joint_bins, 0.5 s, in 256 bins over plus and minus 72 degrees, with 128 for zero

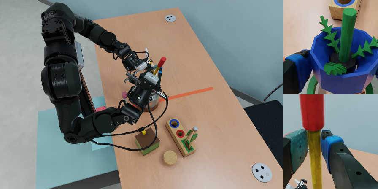R joints -4 13 18 117 66 38 -38, 307 -114 391, 71 67 22, 70 -65 -30, 10. L joints -31 -38 61 96 -32 -12 21, 307 -17 182, 44 -72 -53, -89 -42 -17, 50. Camera 122 -561 922, 15 55 -82, 96 -27 0

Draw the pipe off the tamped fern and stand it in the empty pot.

124 137 114 117 111 136 168 0 128 128 128 128 128 128 128 24
